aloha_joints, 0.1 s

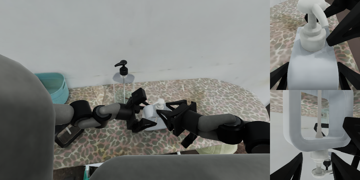R joints -82 67 -127 -131 -126 26 -29, 337 -41 132, 72 57 -40, -62 79 1, 45. L joints -51 65 -88 -118 36 -15 -20, 344 -3 82, 12 -92 -38, -99 -12 -1, 72. Torso joints 444. Base. Camera 64 61 509, 70 -1 -72, -1 -100 0
[-0.882, 1.133, -1.537, -2.062, 0.626, -0.257, -0.355, 0.80, -1.429, 1.163, -2.209, -2.293, -2.197, 0.446, -0.500, 0.50, 0.444, 0.000, 0.000, 0.000]

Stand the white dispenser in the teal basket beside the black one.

[-0.882, 1.133, -1.537, -2.062, 0.626, -0.257, -0.355, 0.82, -1.458, 1.209, -2.247, -2.316, -2.219, 0.446, -0.479, 0.51, 0.444, 0.000, 0.000, 0.001]
